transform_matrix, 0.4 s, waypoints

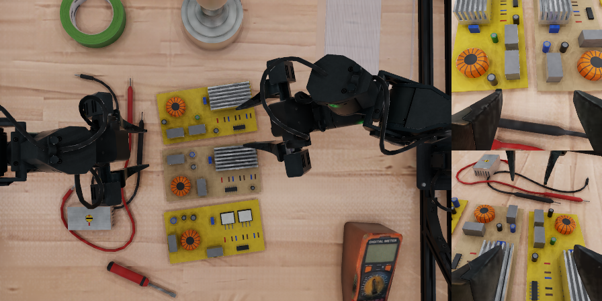R 54 -67 112, -13 84 -53, 98 19 6, 57. L 18 118 64, 6 -69 -72, -100 -9 0, 57. Camera -4 -11 704, 3 -4 -100, 1 -100 4
right matrix: -0.151 0.980 -0.133 0.054 0.511 0.192 0.838 -0.067 0.846 0.059 -0.530 0.112; gripper: 0.057
left matrix: 0.065 -0.996 0.064 0.018 -0.717 -0.091 -0.691 0.118 0.694 -0.001 -0.720 0.064; gripper: 0.057

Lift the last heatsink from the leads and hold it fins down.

right matrix: -0.206 0.965 -0.160 -0.032 0.219 0.205 0.954 -0.074 0.954 0.162 -0.254 0.178; gripper: 0.063
left matrix: 0.021 -1.000 0.017 -0.077 -0.759 -0.028 -0.650 0.242 0.650 0.001 -0.760 0.070; gripper: 0.062
